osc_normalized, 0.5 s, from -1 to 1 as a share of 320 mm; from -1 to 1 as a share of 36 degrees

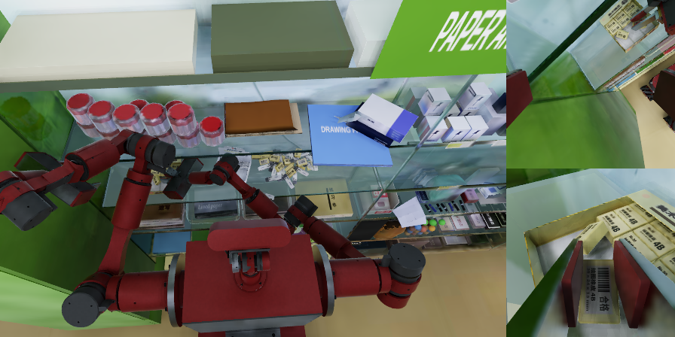R 449 303 43, 36 75 -55, 90 -44 -2, 21. L 298 454 330, 56 1 -83, -52 -77 -37, 92. Camera -160 4 1051, 53 -3 -85, -6 -100 0

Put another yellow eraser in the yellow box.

[0.010, 0.016, -0.044, 0.007, 0.002, -0.001, 0.23, 0.000, 0.000, 0.000, 0.000, 0.000, 0.000, -0.99]
